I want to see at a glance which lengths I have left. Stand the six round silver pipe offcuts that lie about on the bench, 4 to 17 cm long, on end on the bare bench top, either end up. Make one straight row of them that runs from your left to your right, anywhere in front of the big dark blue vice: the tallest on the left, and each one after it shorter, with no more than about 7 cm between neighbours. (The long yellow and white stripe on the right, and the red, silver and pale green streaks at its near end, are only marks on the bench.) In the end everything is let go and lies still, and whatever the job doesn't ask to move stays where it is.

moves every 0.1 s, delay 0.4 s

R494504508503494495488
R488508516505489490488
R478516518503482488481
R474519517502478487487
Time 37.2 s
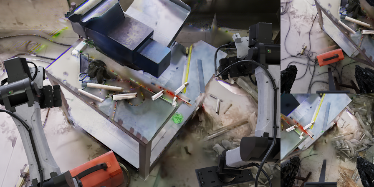C558 R581702398493589545599501514094 L420701372493589546599500515094

R474522515500476487481
R474524514498475486487
R474523513498475486481
R474521512498475486487
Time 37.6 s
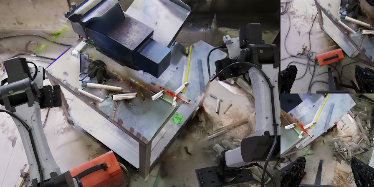C558 R575706401493589545596494526073 L420701372493589546599500515094

R475521511498475486493
R476520510498475486500
R476521509498475486500
R476521508498475485500
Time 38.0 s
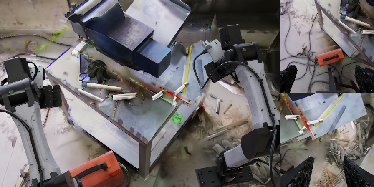C558 R566713405493592540585485550049 L420701372493589546599500515094

R475522507498475485500
R475522507499475485500
R476523507499475485500
R477522507499475485500
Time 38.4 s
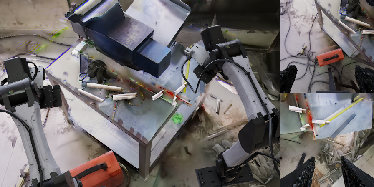C558 R557720408495593536568477570045 L420701372493589546599500515094

R476523507499475485500
R476523506499475484500
R475522506499475484500
R475522506499475484500
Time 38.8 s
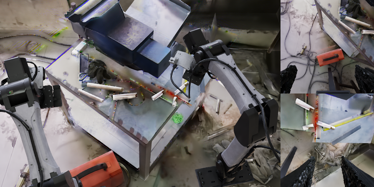C558 R549726410499594533545471585045 L420701372493589546599500515094

R475521507500475485500
R474519508501475485500
R473517508501475485500
R472517508500475485500
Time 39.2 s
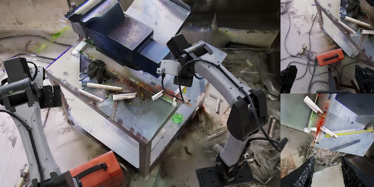C558 R540734412504595531518469593045 L420701372493589546599500515094

R473518509500475485500
R474518509499475485500
R476519507497475484500
R477520507496475484500
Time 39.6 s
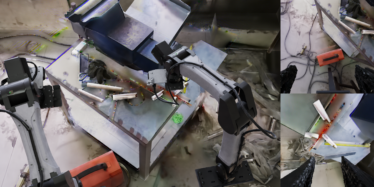C558 R532742413510595531490470595045 L420701372493589546599500515094

R480520508495478486500
R484518507495482489500
R487515507496486491500
R492509504497490493500
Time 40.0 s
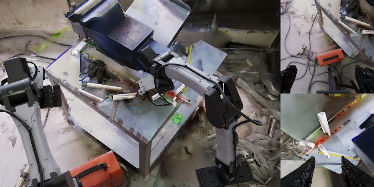C558 R523750415515594531464476590045 L420701372493589546599500515094

R496508501497493494500
R499508498497496495500
R501510497496497495500
R501511497496498495500
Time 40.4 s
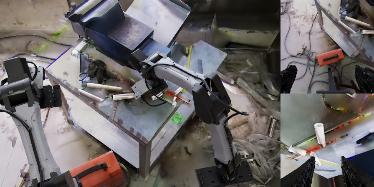C558 R517756418518594530448483584045 L420701372493589546599500515094

R501511497496499495500
R502510496496499495500
R502509496496499496500
R502506496497499496500
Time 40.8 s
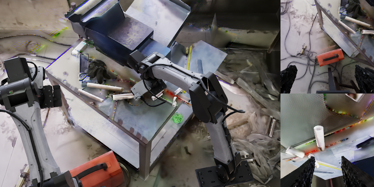C558 R517759418519594529445486583045 L420701372493589546599500515094

R501504496497499497500
R501504497497499497500
R501504497497499497500
R501503497497499497500
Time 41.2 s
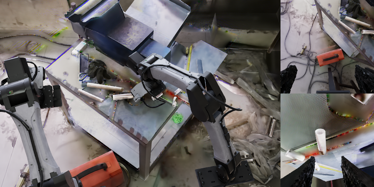C558 R517762418521594527445488583045 L420701372493589546599500515094

R501503497497499497500
R502501496498499497500
R503501495498499497500
R504500494498499497500
R503500496
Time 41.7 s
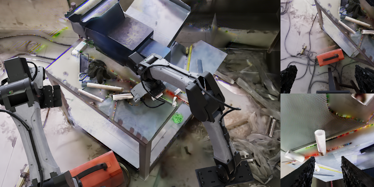C558 R517762418521594527445488583045 L420701372493589546599500515094

R502500497
hold
hold
hold
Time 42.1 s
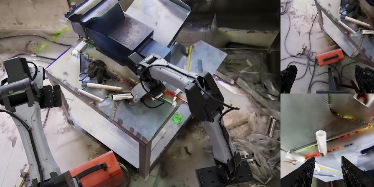C558 R517763418522594526445491583045 L420701372493589546599500515094

hold
hold
R497509502500499500500
R495517502500497500500
